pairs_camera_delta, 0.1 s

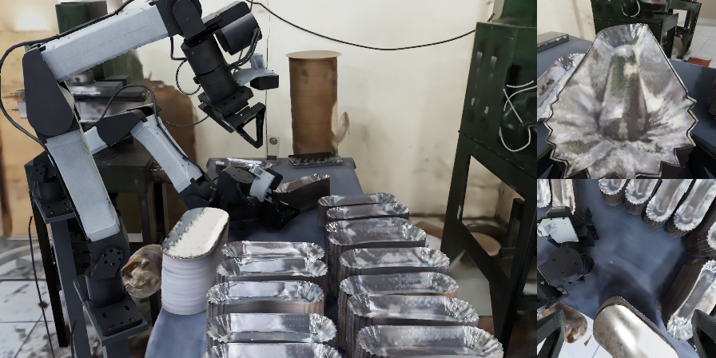R -47 -87 891, 37 73 58, 52 35 -78, 98. L 40 67 1213, 78 -4 62, 60 33 -73, 82. Camera 554, 0 -92 -38

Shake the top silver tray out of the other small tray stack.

R: position x=+0 y=+0 z=+0 | L: position x=-41 y=-9 z=-32 rotation rx=-2.0 ry=-0.8 rz=+1.9 grip=+1
